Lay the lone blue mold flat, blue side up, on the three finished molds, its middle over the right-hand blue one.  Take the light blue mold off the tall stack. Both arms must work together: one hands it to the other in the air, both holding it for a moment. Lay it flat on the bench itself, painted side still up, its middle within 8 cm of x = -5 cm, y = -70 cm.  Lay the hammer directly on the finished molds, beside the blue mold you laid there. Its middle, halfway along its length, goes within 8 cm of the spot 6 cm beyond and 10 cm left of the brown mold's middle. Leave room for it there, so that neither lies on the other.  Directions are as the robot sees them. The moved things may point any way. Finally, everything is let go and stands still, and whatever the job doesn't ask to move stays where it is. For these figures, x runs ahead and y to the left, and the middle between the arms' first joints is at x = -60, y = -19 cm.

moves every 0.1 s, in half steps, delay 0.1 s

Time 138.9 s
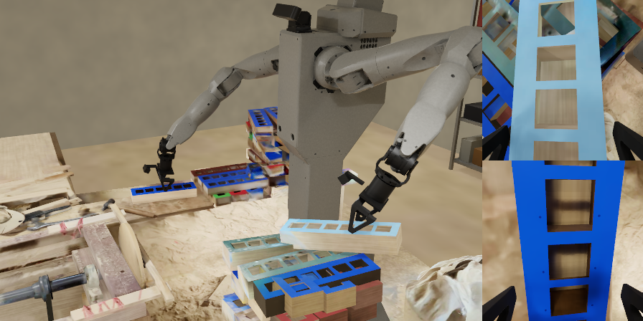C520 R407744827485598513471483594089e489626865 L576658556455589507542514589089e665555620

R501516498 L504530495
R502520501 L498524499
R500518511 L496516494
R500514517 L498512489
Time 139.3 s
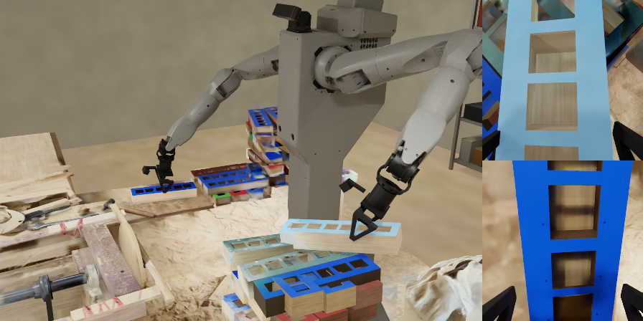C520 R407747826484598512471484594089e489627864 L577663555455589508542514590089e664556618

R499516515 L499516491503498499500
R497520508498500499500 L501520498505498498500
R502534501487500495500 L503526503515498495500
R505544498477500492500 L505528504522496491500
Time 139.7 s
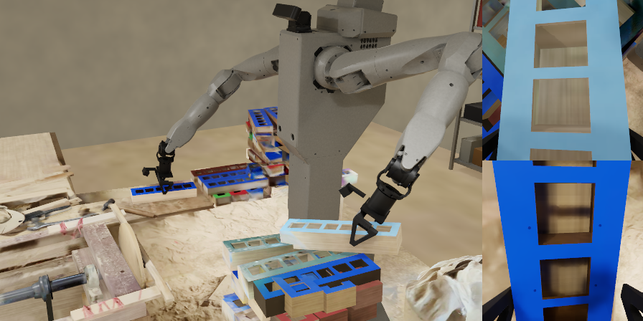C520 R406750827486599507471489595089e488628863 L577666554456589511542510590089e662559616

R504532506488500493500 L501520498515496493500
R504518508 L498512499508498496500
R501504503500500500474 L497504503502500501474
R503502497500500500473 L499500502500500500474
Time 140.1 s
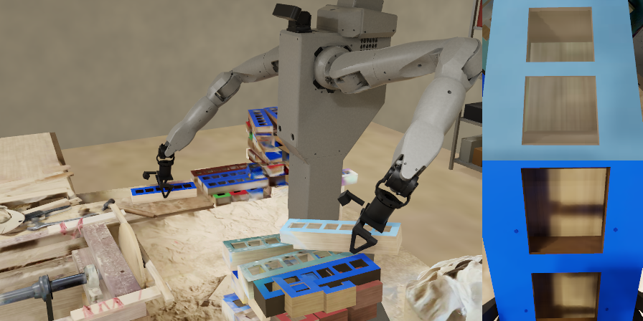C520 R407755828488599501471495596083e488630861 L577670554459590517541501591079e659561613

R502500501500500500481 L500498500500500500485
R500500500500500500481 L501498498500500500485
R499500502500500500481 L500500500500500500485
R496492499498500506490 L500490500
R492484497496500511490 L500480500
R489480496495500515490 L504462499
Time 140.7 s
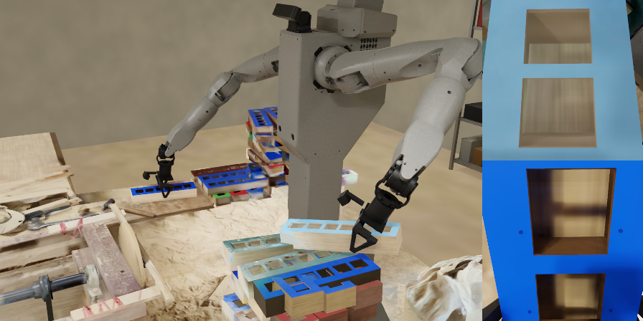C520 R407754828486599500470495595083e489630862 L578670554460590517541501591079e659560614

R484478496496500516490 L501442498
R471478492496500516490 L499432496
R464480489495500513490 L498430495
R468472488497500509490 L499456497e505476510
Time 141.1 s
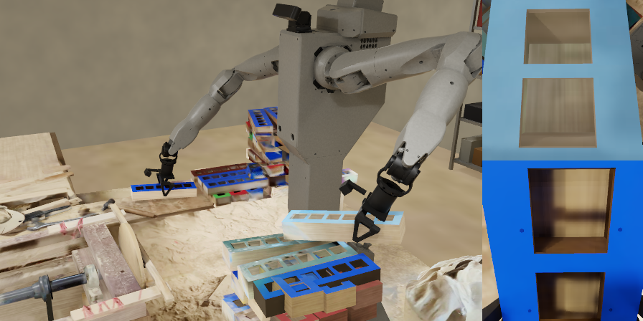C520 R405752827479598498471495595083e490628865 L579659554461590517541501591079e661557616

R477462492 L496480499e499484504
R487444495501500498490
R490434503502502494490
R487434506501502496490 L493496502
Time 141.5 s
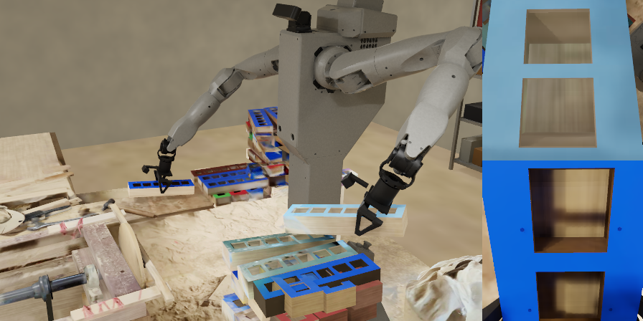C520 R404745826481598499470495595083e490625867 L579658554461590517540500591079e661555617

R484456503 L494494500
R490466503501500496490 L494494500
R497470501503500492490 L496496499
R495468496503500492490
